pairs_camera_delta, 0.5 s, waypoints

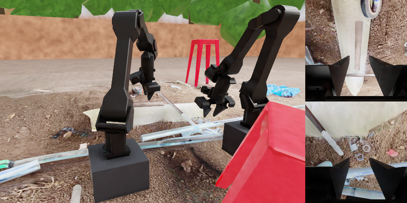R 268 62 919, -19 82 54, 93 -3 37, 50. L -24 -30 932, -2 88 48, -33 -46 83, 49. Camera 372, 0 -97 -26

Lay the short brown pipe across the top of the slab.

R: position x=+6 y=-64 z=-31 rotation rx=-8.5 ry=+1.7 rz=-7.1 grip=+36 | L: position x=+5 y=-64 z=-30 rotation rx=+8.6 ry=+0.4 rz=-1.3 grip=+37
